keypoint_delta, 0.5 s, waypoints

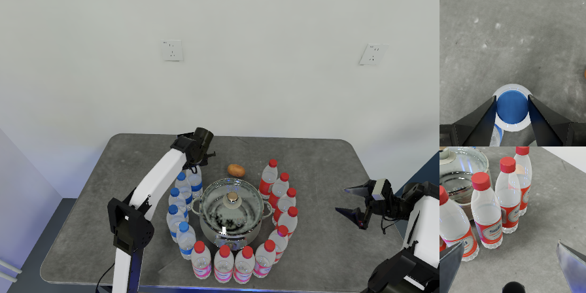R 406 634 388, -66 55 52, 63 1 78, 87. L -101 673 576, -15 83 53, 96 0 27, 30. Camera 890, 1 71 70, 100 -1 0

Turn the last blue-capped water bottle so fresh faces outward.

R500499500497501497503501504 L501501501492498508468495488
